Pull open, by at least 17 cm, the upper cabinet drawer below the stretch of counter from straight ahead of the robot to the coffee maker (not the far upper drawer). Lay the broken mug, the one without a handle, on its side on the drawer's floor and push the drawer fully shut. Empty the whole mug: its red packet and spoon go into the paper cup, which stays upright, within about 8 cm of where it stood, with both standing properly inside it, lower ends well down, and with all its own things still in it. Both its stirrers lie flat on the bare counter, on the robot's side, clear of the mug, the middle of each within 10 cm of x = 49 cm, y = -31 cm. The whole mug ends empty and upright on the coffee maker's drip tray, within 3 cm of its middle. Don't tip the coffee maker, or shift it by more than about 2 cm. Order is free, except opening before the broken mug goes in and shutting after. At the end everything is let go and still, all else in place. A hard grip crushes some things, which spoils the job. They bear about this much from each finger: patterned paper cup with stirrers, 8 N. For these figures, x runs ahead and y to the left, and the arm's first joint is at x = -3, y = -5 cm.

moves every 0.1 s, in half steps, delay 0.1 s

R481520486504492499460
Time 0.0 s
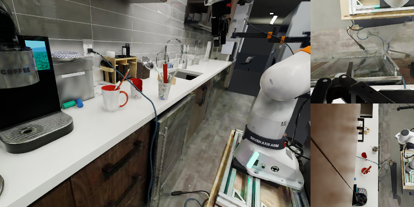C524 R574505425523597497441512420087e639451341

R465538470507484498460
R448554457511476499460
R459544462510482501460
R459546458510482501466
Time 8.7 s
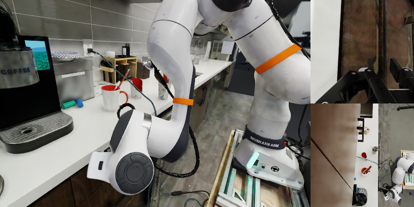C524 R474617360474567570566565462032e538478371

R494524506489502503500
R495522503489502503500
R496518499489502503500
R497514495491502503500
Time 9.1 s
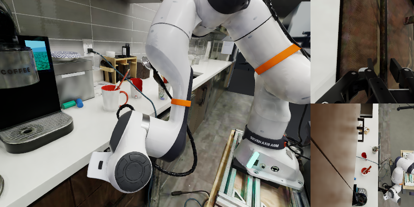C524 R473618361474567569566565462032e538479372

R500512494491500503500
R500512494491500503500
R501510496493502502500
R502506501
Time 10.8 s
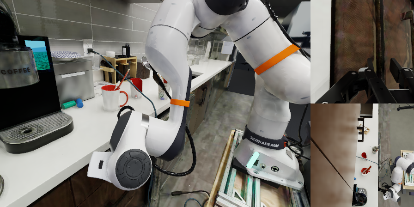C524 R473620360474570567565564459032e537479373

R499496502500500500468
R499496504500500500471
R499496504500500500481
R501498502500500500486
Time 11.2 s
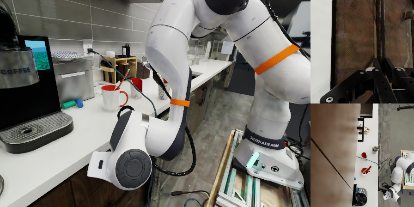C524 R473620360473570567565564459014e537479373

R501498502500500500486
R501498502500500500486
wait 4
R522498488
R543498476
R569498460
R587498447
R590498446
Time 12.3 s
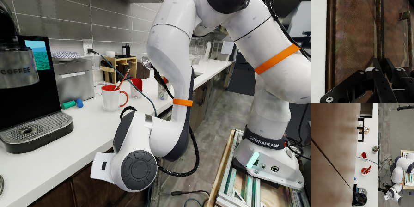C524 R477620357473570566565564459014e538478372

R595498443
R597498442
R589498448
R590498446
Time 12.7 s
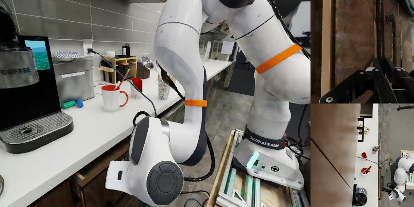C524 R490620349472571565565564459014e539476368

R592498445
R585498449
R590498446
R592498445
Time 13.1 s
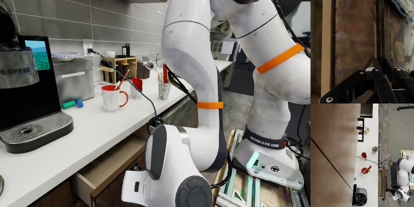C524 R501620342472571565565564459014e540475364

R585498449
R582498452
R574498456
R564498461
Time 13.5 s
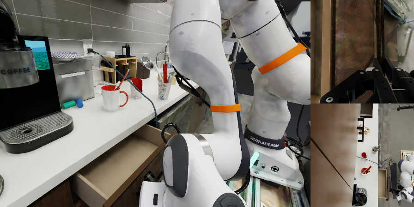C524 R510620337472571565565564459014e541474361

R556498467
R541498477
R536498480
R533498481
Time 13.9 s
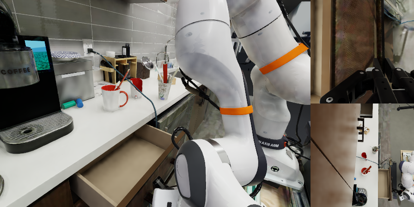C524 R515620333472571565565564459014e541474358

R533498481504504499490
R536498480504504499490
R536498478504504499490
R538498478504504499490
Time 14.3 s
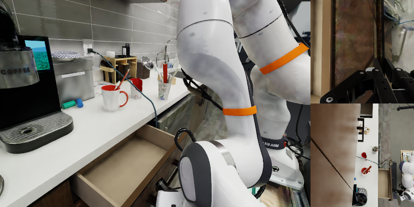C524 R517620332472571565565564459014e541474357

R536498480505504497490
R531498482505504497490
R525498487507504498490
R520498489506504500490
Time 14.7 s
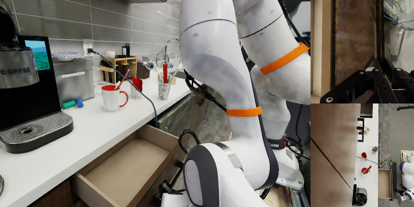C524 R519620331472571564565563458014e542474356

R517498491506504500490
R517498491506504500490
R517498491506504500490
R517498493506504500490
R512498495
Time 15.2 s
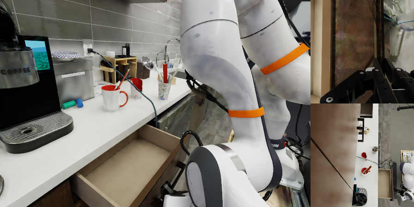C524 R521620330472570565565564459014e542474355

R504498499
R497498503
R494498505
R494498506
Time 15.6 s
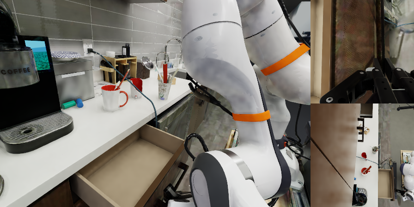C524 R523620329473569567565564459014e541475353

R492498506
R492498506
R492498506
R492498506
R494498506
R494498506
R497500503500500500514
R501500498500500500512
R508480480500500500512
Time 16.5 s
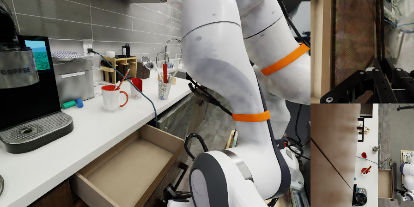C524 R522619331474568569564566460024e542475353

R517462453
R514422448494496500510
R506388454494494500510
R488368484490492499508
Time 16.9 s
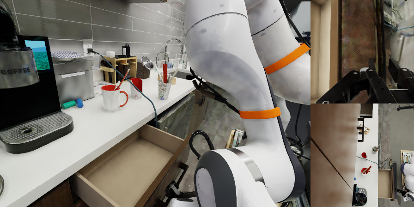C524 R525612326476568570563566458036e546470354

R477360514487490500500
R459374550483488501500
R450392575476488503500
R441406595474486504500
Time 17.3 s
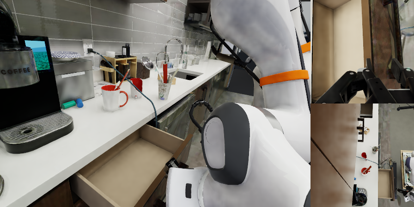C524 R520593330477572566563562454036e563455358

R437408604473484506500
R435406608474484511500
R429396608474482515500
R425388607475482520500
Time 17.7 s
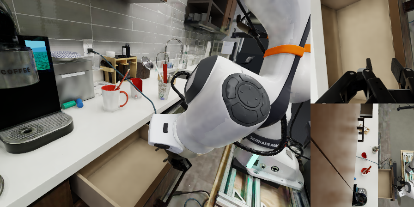C524 R510581351479582554564553445036e593443357

R427390601474482517500
R433398595472482516500
R439406588471482514500
R454426576471482512500
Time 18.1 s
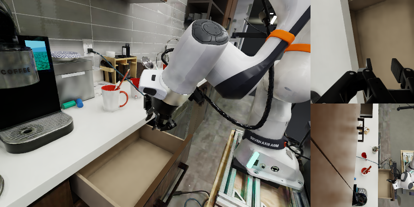C524 R501566370475586544563549439036e610441354

R463442566474482511500
R470454558476482509500
R479470529483484509500
R480472531484484510500
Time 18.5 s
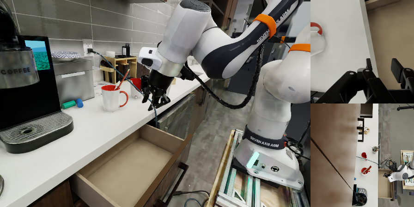C524 R498560382473590535563544436036e615441358

R482472538483484509500
R482468553480484511500
R481472540486486510500
R480470546486486510500
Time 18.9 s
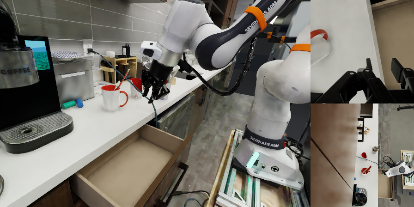C524 R498558392472592527564538433036e617441362

R476468549486486510500
R472464563482486511500
R470468549488488511500
R470468556488490511500
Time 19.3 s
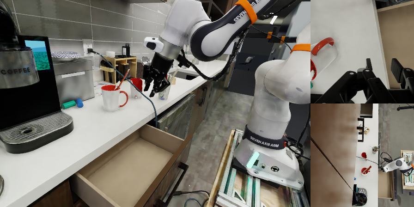C524 R499555402471594518565533431036e619441367

R470470562487490509500
R469468574485488508500
R470474562489490507500
R469478568490490505500
